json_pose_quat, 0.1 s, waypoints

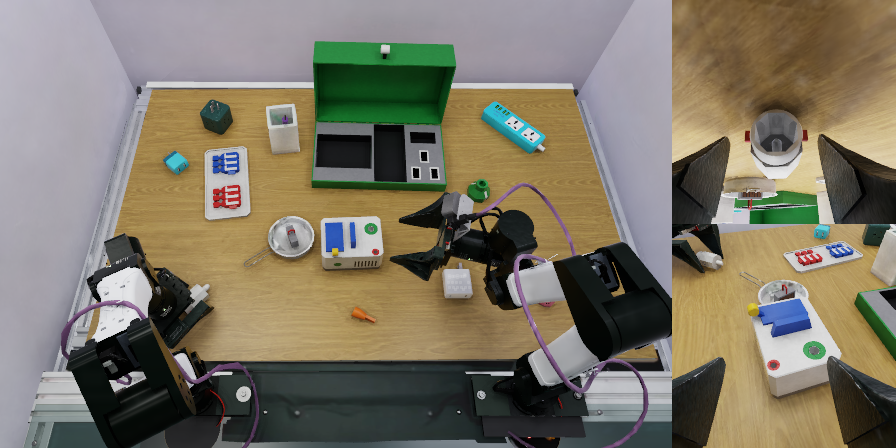R 259 -73 134, 25 97 1, 97 -25 0, 82. L 179 331 16, 13 -12 -98, 64 76 -1, 70. Camera -172 50 947, 49 0 -87, 0 -100 0
{"right": {"position": [0.259, -0.073, 0.134], "rotation": [0.437, -0.555, -0.431, -0.561], "gripper": 0.082}, "left": {"position": [0.179, 0.331, 0.016], "rotation": [0.083, 0.342, 0.936, -0.034], "gripper": 0.070}}

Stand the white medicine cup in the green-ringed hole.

{"right": {"position": [0.258, -0.072, 0.134], "rotation": [0.438, -0.551, -0.435, -0.562]}, "left": {"position": [0.184, 0.330, 0.015], "rotation": [0.087, 0.345, 0.934, -0.032], "gripper": 0.042}}
